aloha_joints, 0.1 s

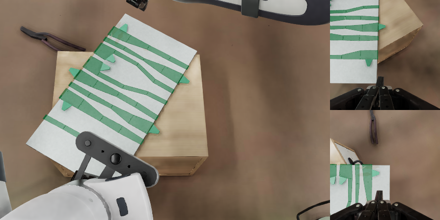R joints 26 24 24 -85 -9 115 -11, 500 -16 314, 9 12 -99, 88 -47 2, 1. L joints -25 -29 -58 -139 -10 135 -46, 101 25 297, 32 -19 -93, -49 -87 0, 0. Camera 0 1 917, 38 -10 -92, -2 -100 10
[-0.430, -0.504, -1.020, -2.421, -0.182, 2.362, -0.795, 0.00, 0.450, 0.418, 0.411, -1.484, -0.158, 2.014, -0.196, 0.01]

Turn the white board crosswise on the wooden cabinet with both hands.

[-0.332, -0.423, -1.142, -2.473, -0.128, 2.493, -0.851, 0.00, 0.498, 0.601, 0.394, -1.370, -0.211, 2.209, -0.142, 0.00]
